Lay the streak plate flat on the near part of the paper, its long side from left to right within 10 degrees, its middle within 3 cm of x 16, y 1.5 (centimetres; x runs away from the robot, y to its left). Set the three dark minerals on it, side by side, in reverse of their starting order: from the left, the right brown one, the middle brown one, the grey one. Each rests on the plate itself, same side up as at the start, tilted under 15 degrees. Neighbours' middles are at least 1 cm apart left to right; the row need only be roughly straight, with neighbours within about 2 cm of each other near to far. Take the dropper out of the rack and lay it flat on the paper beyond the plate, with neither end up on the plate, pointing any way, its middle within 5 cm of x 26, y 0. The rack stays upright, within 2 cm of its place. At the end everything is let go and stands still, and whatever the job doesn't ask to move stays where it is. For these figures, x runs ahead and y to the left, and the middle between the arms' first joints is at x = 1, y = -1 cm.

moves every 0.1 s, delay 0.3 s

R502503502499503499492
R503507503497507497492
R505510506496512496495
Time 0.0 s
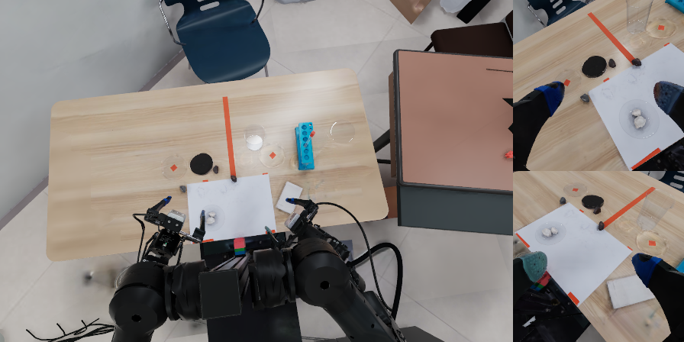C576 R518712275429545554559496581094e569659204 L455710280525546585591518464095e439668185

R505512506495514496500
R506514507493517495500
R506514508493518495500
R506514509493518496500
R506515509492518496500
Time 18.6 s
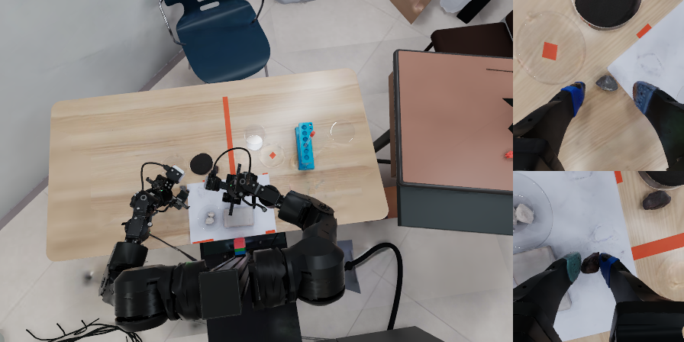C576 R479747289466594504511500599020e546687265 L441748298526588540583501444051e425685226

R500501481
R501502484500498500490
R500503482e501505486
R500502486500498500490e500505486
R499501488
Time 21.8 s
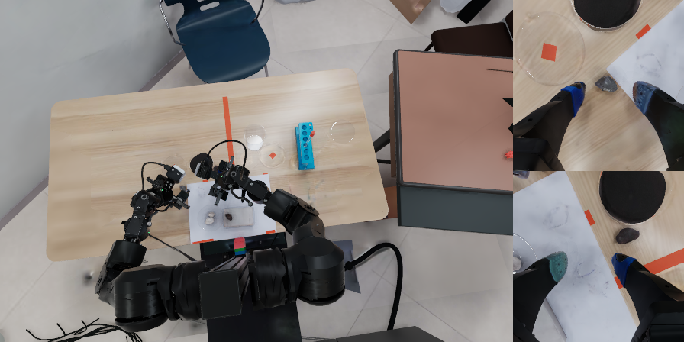C576 R468747305458590512529500596049e534687267 L441748298526588539583501444050e423684227

R497500513500503501500
R497499512
R498499510501502501500
R498499509
R498500509500502501500e497494509
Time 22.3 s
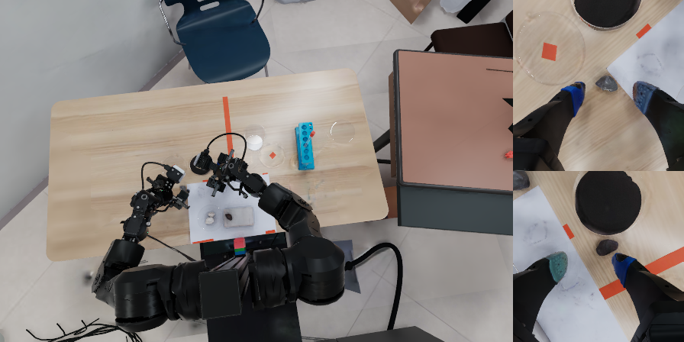C576 R466748312458589515534500594049e530685271 L441748298526588539583501444050e422683227

R497499511500503501500e496493510
R499500508
R500500503
hold
hold
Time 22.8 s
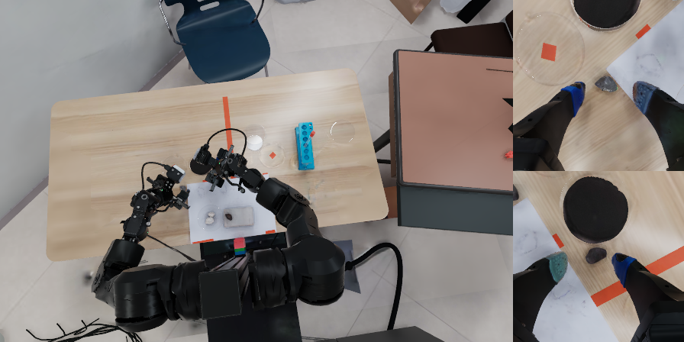C576 R466748316457589517537500593049e528684273 L441748298526588539583501444050e422683228

hold
R498504501
R498508502
R499510502
R501507502
R500506502
R499506502
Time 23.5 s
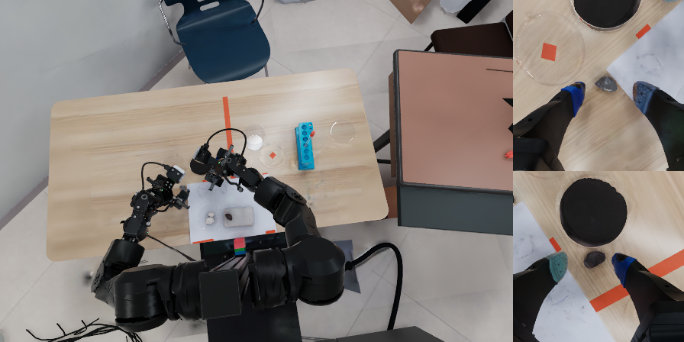C576 R465751316456588517538501593049e526683273 L441748298526588539583501444050e422683228

R499507502
R500508502
R501505501
R501502500
hold
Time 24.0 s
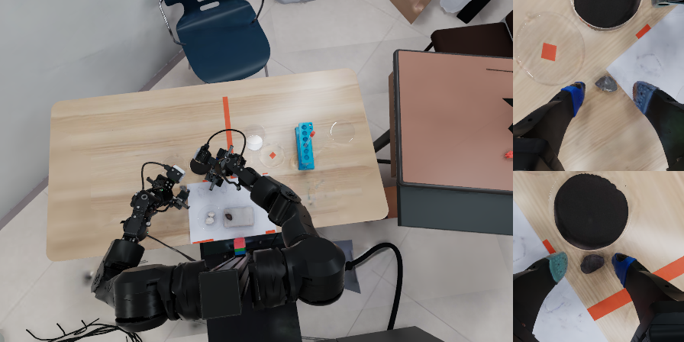C576 R464754317456588517538501593049e523682274 L441748298526588539583501444050e422683228

hold
R501500501501500500460
R501500501501500500460
R500500500500499500463
R500500500500499500475
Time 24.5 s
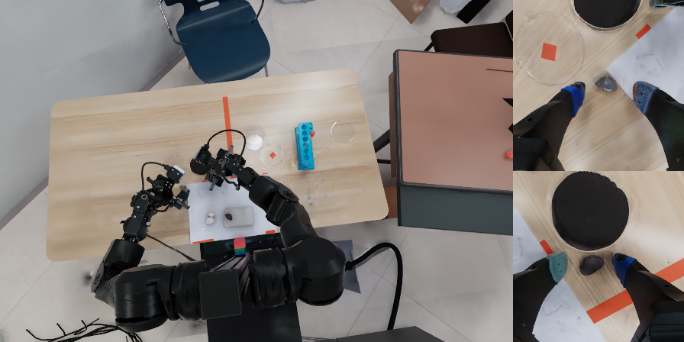C576 R464754317456588517537501593031e522681274 L441748298526588539583501444050e422683228

R501501500500500500476
R501501500500500500476
hold
hold
hold
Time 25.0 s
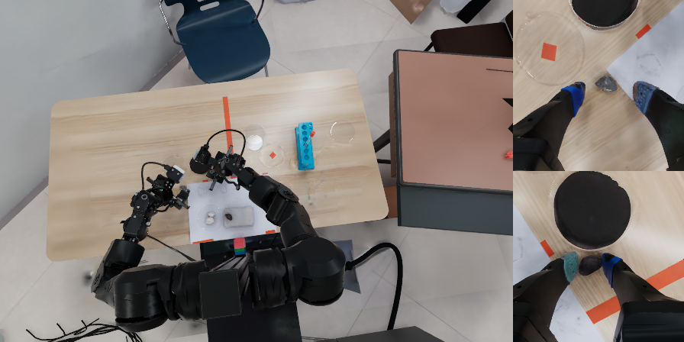C576 R464754317456588517537501593025e522682274 L441748298526588539583501444050e422683228

hold
R501494500
R501487500
R506482492500497501490
R511482482500494501490
R518489473500491501490
R517493469500489502490
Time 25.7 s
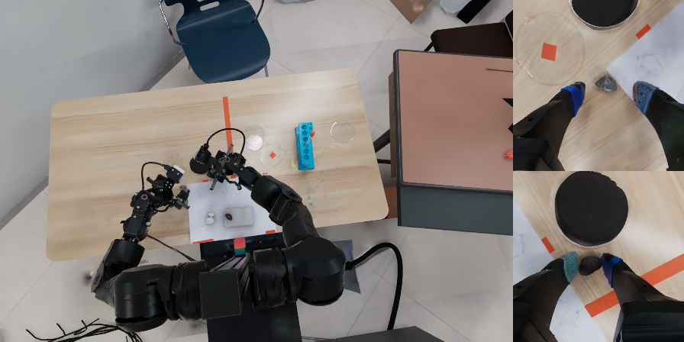C576 R467750315457589516533499594025e529683273 L441748298526588539583501444050e422683228

R518496467499488502490
R510498479499493501490
R509498478500493501490
R511497471500490501490
R516498464499488500490
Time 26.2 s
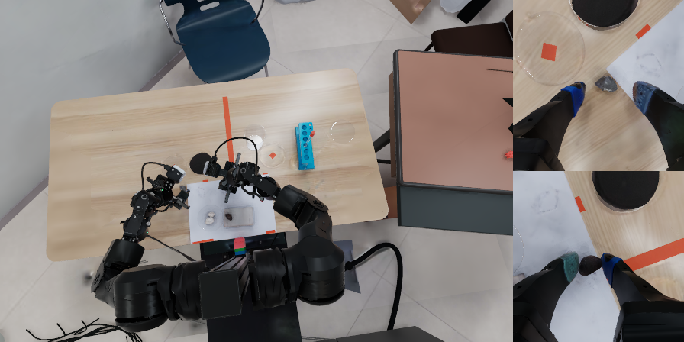C576 R476748303455589509519500598025e544686268 L441748298526588539583501444050e422683228

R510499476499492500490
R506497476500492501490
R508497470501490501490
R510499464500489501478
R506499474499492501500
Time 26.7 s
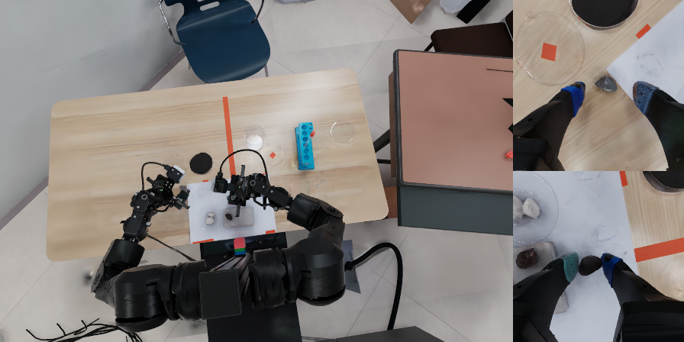C576 R481747292454589503505500600023e552686264 L441748298526588539583501444050e422683228

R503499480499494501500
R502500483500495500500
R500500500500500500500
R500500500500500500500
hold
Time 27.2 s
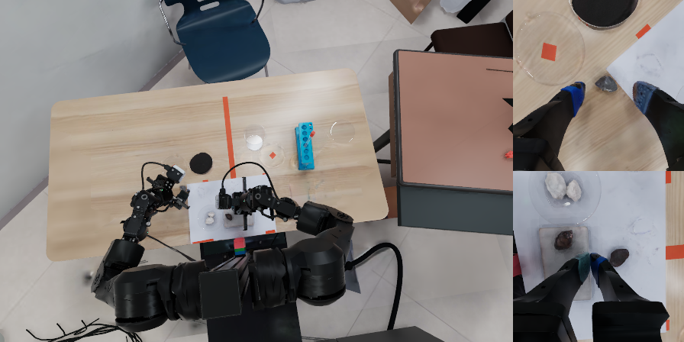C576 R485747279454589496492500600000e557685261 L441748298526588539583501444050e422683228

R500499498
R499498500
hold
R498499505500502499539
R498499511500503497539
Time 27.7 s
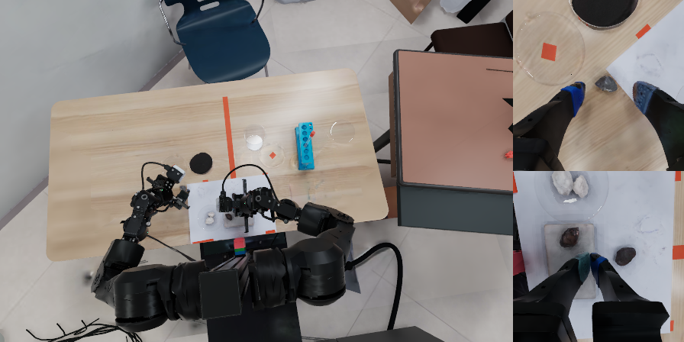C576 R485748279455589496491500600005e556685261 L441748298526588539583501444050e422683228

R496499515500505496529
R496497519501506496509
R496498517500505496500
R497498513500504497500
R497498511500503498500
R498499509500503498500
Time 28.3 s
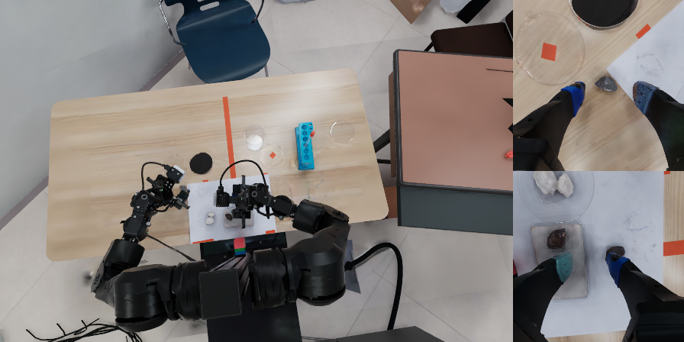C576 R484748284461592498497500600038e554685263 L441748298526588539583501444050e422683228

R498499510500503498500
R498498510500503498500
R498498510500503498500
R498498507
R498498504
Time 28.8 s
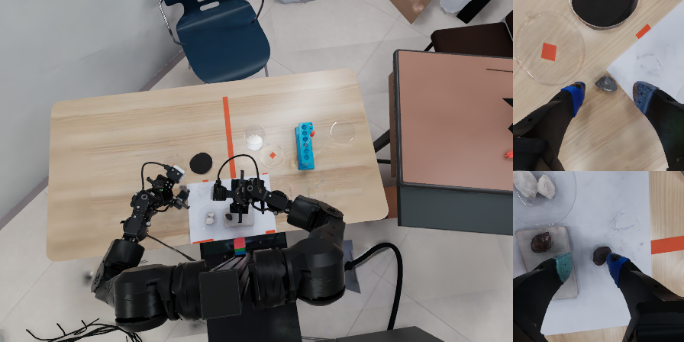C576 R484748288465594500500500600038e551686265 L441748298526588539583501444050e422683228

R499498502
R499498502
R498498502
R498498502
R499499502
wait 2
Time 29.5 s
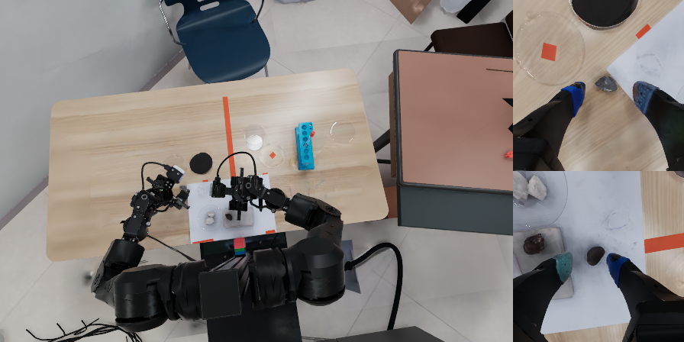C576 R483748290466594501502500600038e549686266 L441748298526588539583501444050e422683228

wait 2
R499505501500500500512
R499509501500500500512
R499510501500500500507
R500507501
R500507500
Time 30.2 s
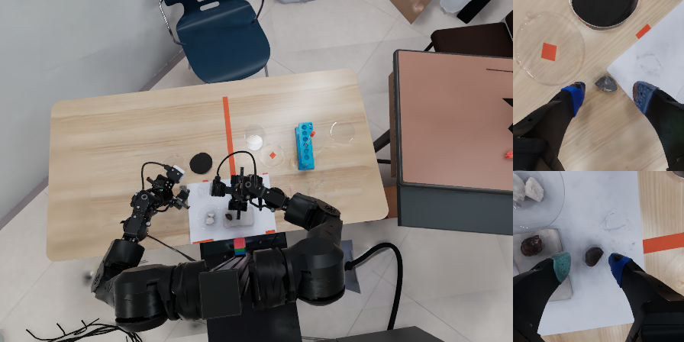C576 R483749291466594501504500600048e549686266 L441748298526588539583501444050e422683228

R500508499
R500509499
R500508499
R500505499
R499503499
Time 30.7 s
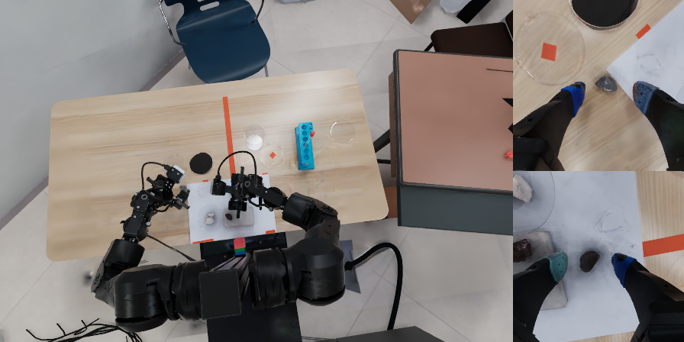C576 R483753292466594501505500600049e547686266 L441748298526588539583501444050e422683228

hold
hold
hold
hold
hold
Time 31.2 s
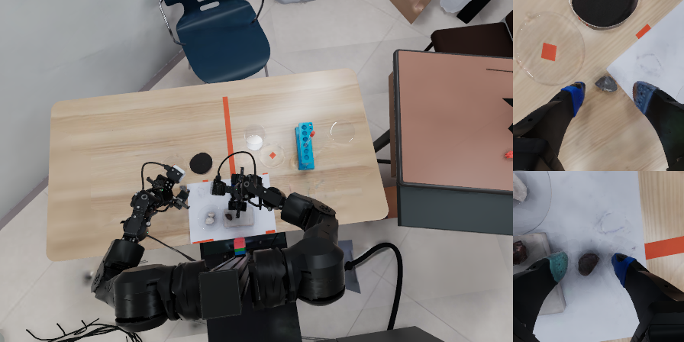C576 R483754292466594501504500600049e546686266 L441748298526588539583501444050e422683228

hold
hold
R500499499500500500460
R501499500500500500460
R501500500500500500464
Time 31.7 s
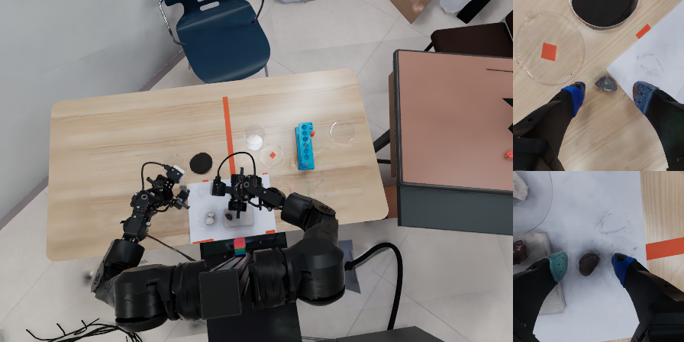C576 R483754292466594501504500600049e546686266 L441748298526588539583501444050e422683228

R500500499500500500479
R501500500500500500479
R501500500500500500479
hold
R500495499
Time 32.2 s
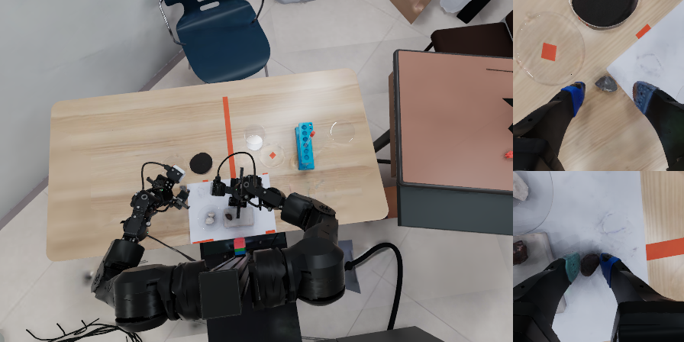C576 R482754292466594501503500600022e547686266 L441748298526588539583501444050e422683228

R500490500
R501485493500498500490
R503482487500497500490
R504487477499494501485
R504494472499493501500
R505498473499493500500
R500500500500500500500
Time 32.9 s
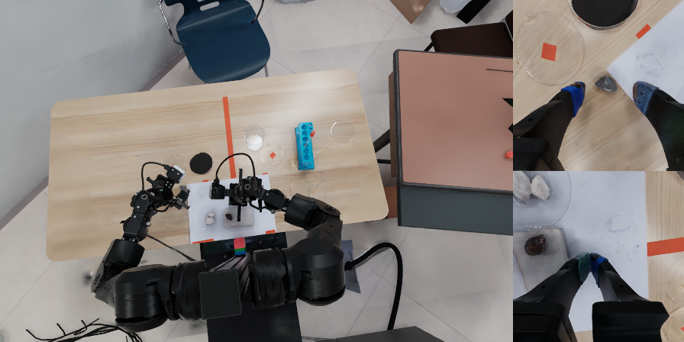C576 R483747287465594500498499600000e550686265 L441748298526588539583501444050e422683228

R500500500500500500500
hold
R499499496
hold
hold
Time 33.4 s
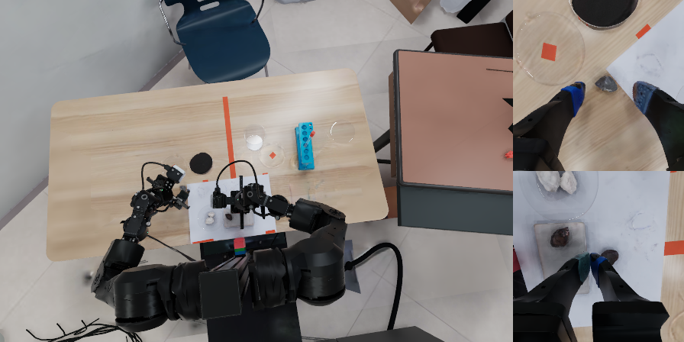C576 R484747282465594497493500600000e552686263 L441748298526588539583501444050e422683228

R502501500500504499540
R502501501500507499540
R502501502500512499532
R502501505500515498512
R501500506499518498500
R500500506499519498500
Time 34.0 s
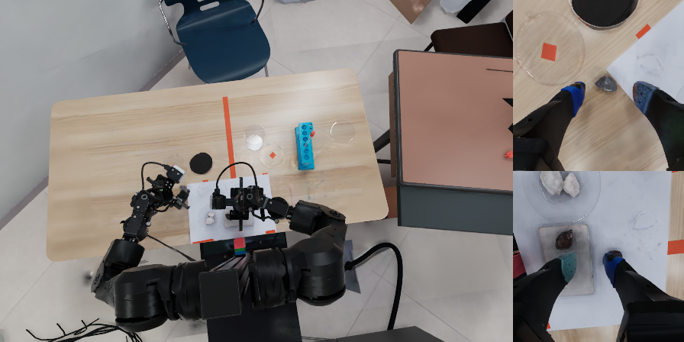C576 R485748282467594501504500600040e552687262 L441748298526588539583501444050e422683228

R500500505499519499500
R500500504499519498500
R501500505499520498500
R499500505499520499500
R501501505499520498500
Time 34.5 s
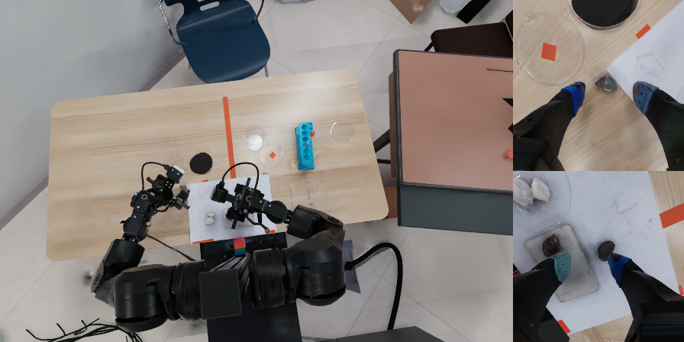C576 R486748285473596509533500594041e550689258 L441748298526588539583501444050e422683228

R501501505498520498500
R502501505498519498500e488506489
R502501505498519498500e488505490
R501502503498516499500
R502502503499512499500
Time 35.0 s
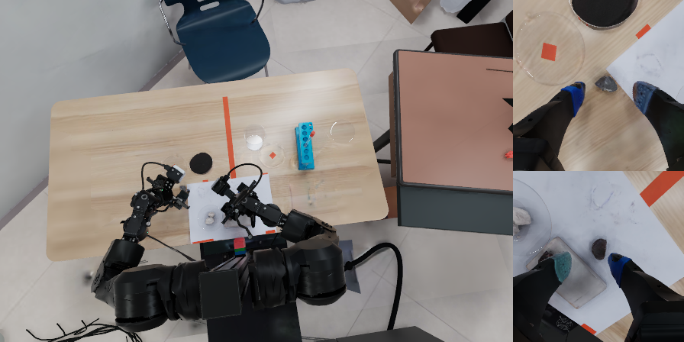C576 R486748288480597517562500578041e546691255 L441748298526588539583501444050e422683228

R502501501499507500500
hold
hold
hold
hold
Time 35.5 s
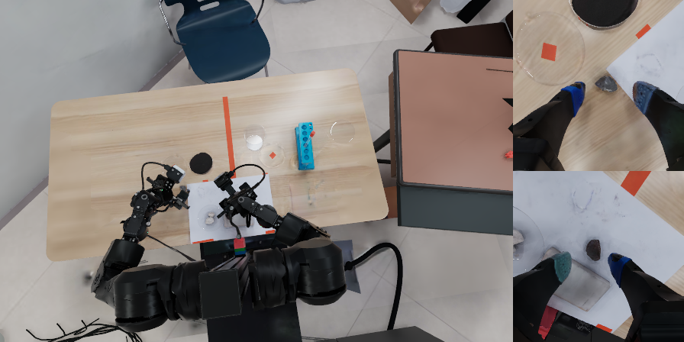C576 R487748289484597518575500567041e543692253 L441748298526588539583501444050e422683228

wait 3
R500505500
R500510501
R501511500
R501508500500501500500
R500506500
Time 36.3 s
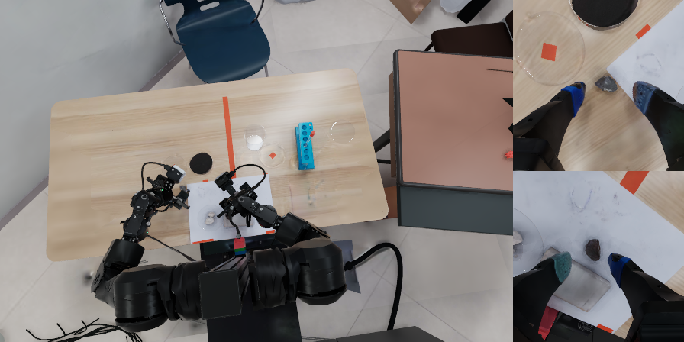C576 R487750290484597518576500566041e543692252 L441748298526588539583501444050e422683228

R500507500
R500508500
R501509500
R500506500
R500502500
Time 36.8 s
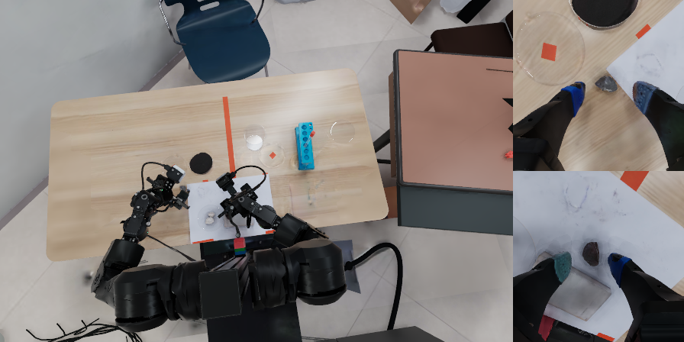C576 R487754290484597518576500565041e542692252 L441748298526588539583501444050e422683228

hold
hold
hold
R500501500500500500460
R500501500500500500460
R500501499499500500472
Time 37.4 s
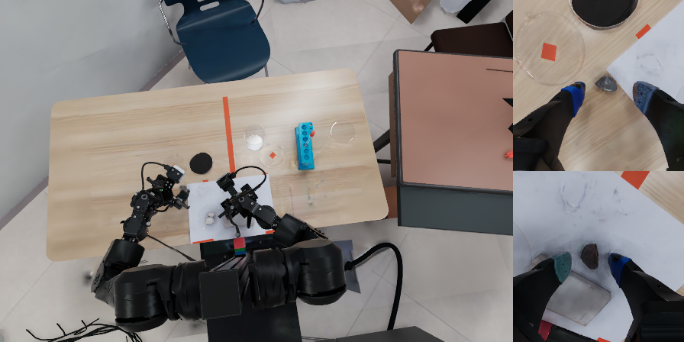C576 R487755290484597518576500565041e542692252 L441748298526588539583501444050e422683228

R500500499499500500482
R500500499499500500482
R500500500500500500482
R500494500
R500488500
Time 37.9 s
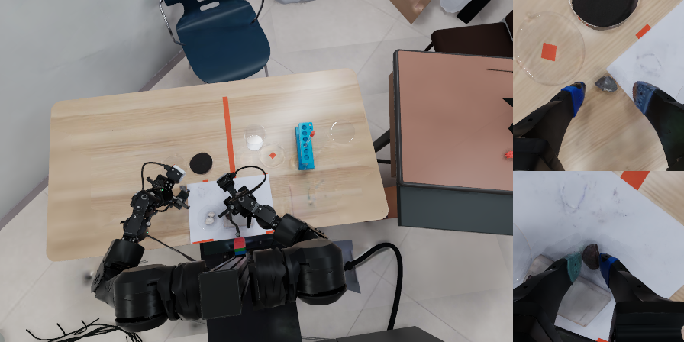C576 R487755290484597518576501565019e542692252 L441748298526588539583501444050e422683228

R499484499501496500490
R501485497501492500490
R502489494501486500490
R501492492502483500490
R501495491501481500490
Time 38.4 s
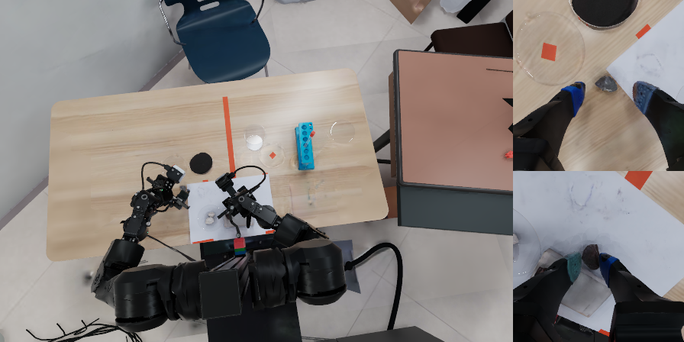C576 R487750288482597515571502570019e544692252 L441748298526588539583501444050e422683228

R501496490501481500490
R502496491502481500490
R501497490501481500490
R501497490501481500490
R500497491502481500490
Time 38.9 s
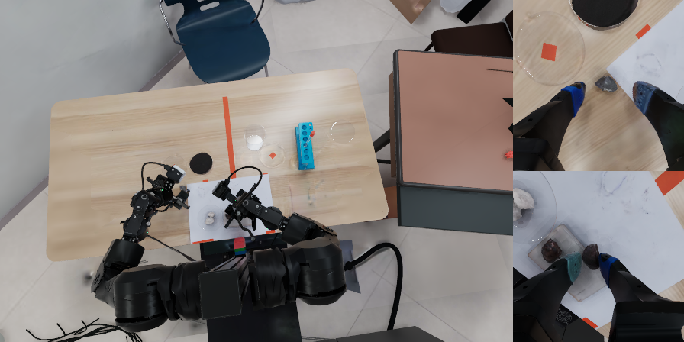C576 R488749282479597510548502588019e548691254 L441748298526588539583501444050e422683228

R501499490501481500490
R501499491501481501490
R501499496501489500490
R501500497502491500490
R500501496501490500490
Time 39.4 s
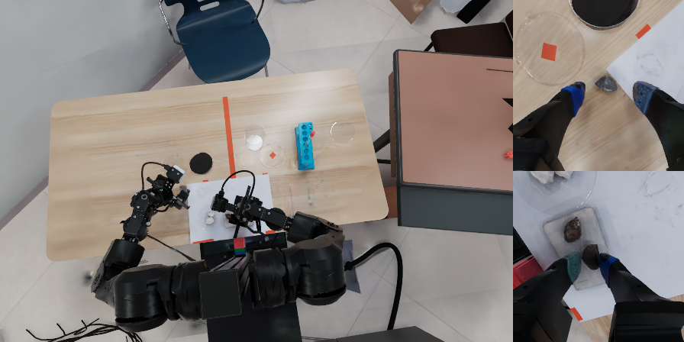C576 R488749276477597502517502599019e552689256 L441748298526588539583501444050e422683228

R501501497501492500490
R500503502502497500490
R501506502
R502507502
R501505501501499500490
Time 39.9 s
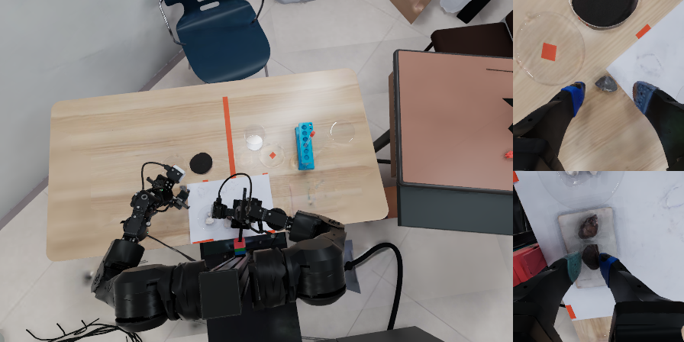C576 R488750273476597499505502600019e553688257 L441748298526588539583501444050e422683228

R500503501
Re498502496
Re498502496
hold
hold
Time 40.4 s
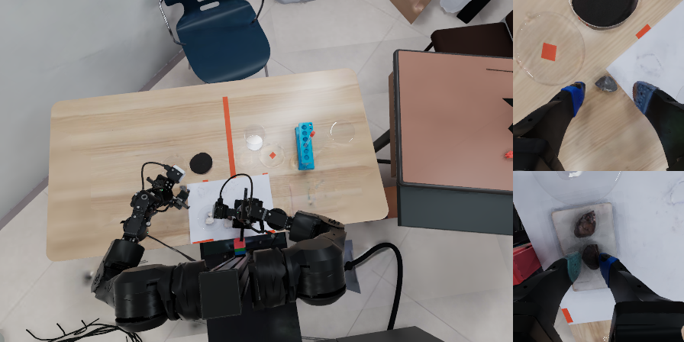C576 R489752274476597500504501600019e552688257 L441748298526588539583501444050e422683228

hold
R501494501501500500524 L500500500499497501495
R501489501501500500524 L499500500499494501495
R504482504500502503519 L501500500499491500500
R510479508500505505500 L503501499498489500500
R520481514501509508500 L505501498497486500500
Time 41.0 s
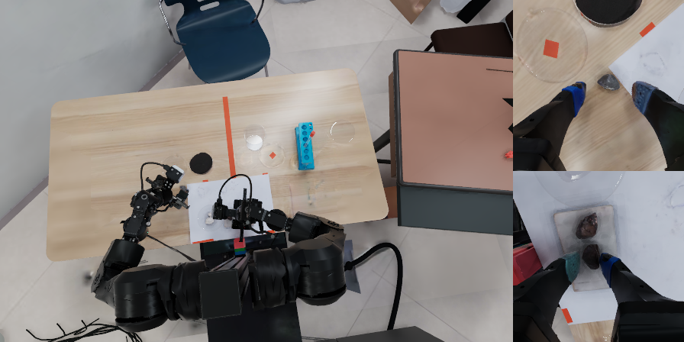C576 R488749273475597500503501600039e555687255 L439748299521589540586502449046e423684227

R525484515501512512500 L504500498497485500500
R530488517501514513500 L504500499497484499500
R530489518502514513500 L504500499497484499500
R529490518503514513500 L504500499497484499500
R530491518503514513500 L504501498497484499500
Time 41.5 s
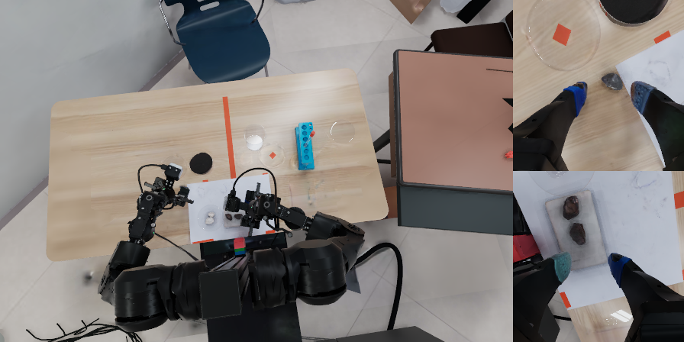C576 R498742279461592505519502598041e565682253 L438748298510591540595502470046e426686227

R530492517503514513500 L503501499497484499500
R531493518504514512500 L503501499497484499500
R532494518505515511500 L503500499497484499500
R532493518505515511500e511484487 L503499500497484499500
R533493517505514510500 L502498502497484499500
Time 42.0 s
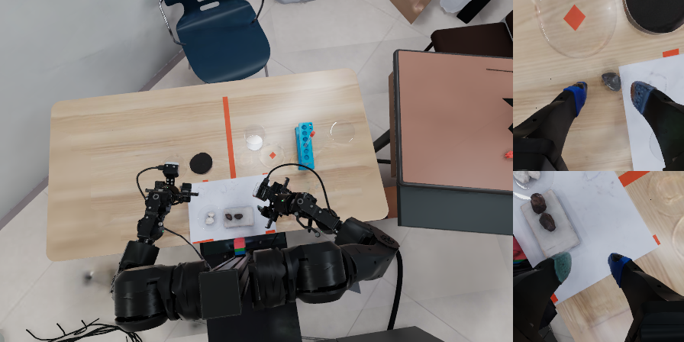C576 R511737288443579521540505591041e578671247 L439749298499593536600501499046e431689227

R532493518506514511500 L502499502497484499500
R532493518507514510500 L502499502497484499500
R532494517507515510500 L501501500497484498500
R531493518507515510500 L501500501498484498500
R531493518508514509500 L501501500497483498500e521506506
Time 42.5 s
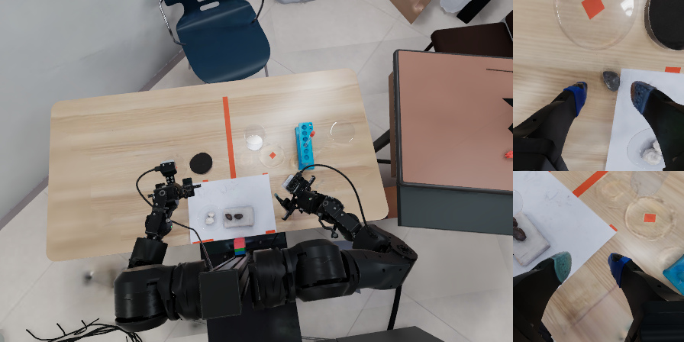C576 R525733298436563544561507579041e582664242 L439748297490595529596501527046e437691230

R530493519509514509500 L502501500497485498500e524507506
R529493519509514509500 L503501500497485497500
R528493519510514509500 L502501500498488498500
R528492520510515509500 L502500501499490498500
R526492521511515509500 L502501499499494498500e515503503
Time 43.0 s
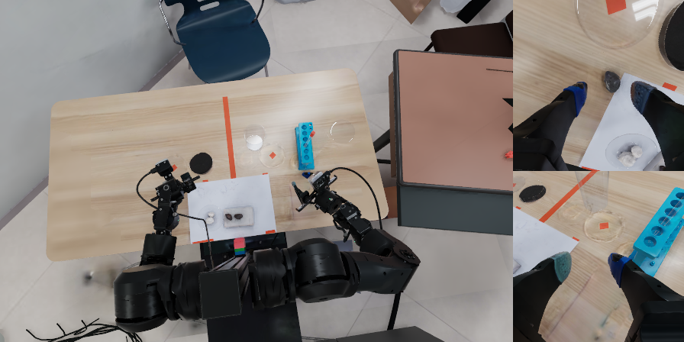C576 R540729307440544567577509564041e582665240 L438749297485596522585501552046e444693232

R525490523512514508500 L502501500e515503501
R524489524513513508500 L504501499
R522489524513512507500 L503502497
R513493517509508504500 L502501498
R504494516508505503500 L502501498
